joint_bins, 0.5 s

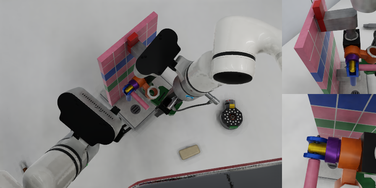R joints 62 97 -151 -78 60 57 30, 349 -45 108, 18 18 -97, 70 -72 0, 46. L joints -5 -103 134 119 -8 -55 -6, 317 76 172, 57 -39 -73, -70 -69 -18, 0. Camera 100 55 831, 35 -6 -93, -16 -99 0

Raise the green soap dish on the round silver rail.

129 122 129 129 140 124 103 2 128 128 128 128 128 128 128 0
